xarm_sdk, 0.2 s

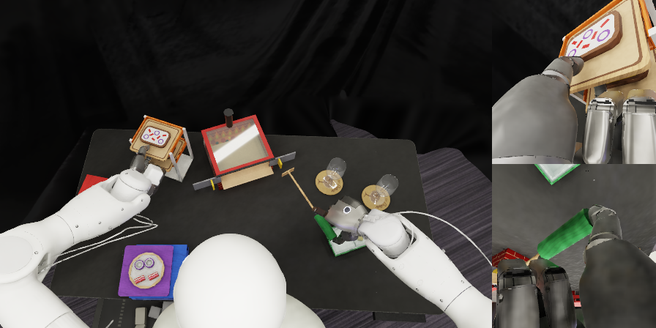R 403 -240 131, 12 5 -99, -84 -52 -13, 80, tips -59 -53 202, -59 -148 199, -28 -76 99, -8 -78 93, 10 -84 81. L 600 309 191, 98 -18 -7, -8 -3 -100, 26, tips -43 82 198, -41 116 198, -19 77 101, 2 79 94, 20 86 84. Camera 63 -15 1165, 46 2 -89, 4 -100 -1
right.set_servo_cartesian([403.0, -240.4, 131.4, -172.4, -1.2, -58.6])
right.set_gripper_position(712)
right.move_thumb(-59.4, -52.8, 202.1)
right.move_index(-59.5, -147.8, 198.7)
right.move_middle(-27.8, -76.1, 99.2)
right.move_ring(-7.7, -78.0, 92.5)
right.move_little(10.1, -84.4, 81.4)
left.set_servo_cartesian([600.0, 309.4, 190.7, -94.1, -2.8, -100.2])
left.set_gripper_position(228)
left.move_thumb(-43.3, 81.9, 198.3)
left.move_index(-41.1, 115.6, 198.3)
left.move_middle(-18.6, 77.3, 100.8)
left.move_ring(1.5, 79.3, 94.3)
left.move_little(19.6, 85.6, 83.6)

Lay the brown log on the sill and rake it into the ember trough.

right.set_servo_cartesian([402.8, -240.5, 131.3, -172.4, -1.2, -58.6])
right.set_gripper_position(326)
right.move_thumb(-59.5, -52.5, 202.1)
right.move_index(-59.4, -147.6, 198.8)
right.move_ring(-7.8, -78.1, 92.5)
left.set_servo_cartesian([583.7, 315.0, 190.6, -94.2, -2.7, -100.2])
left.set_gripper_position(255)
left.move_thumb(-42.9, 82.7, 198.0)
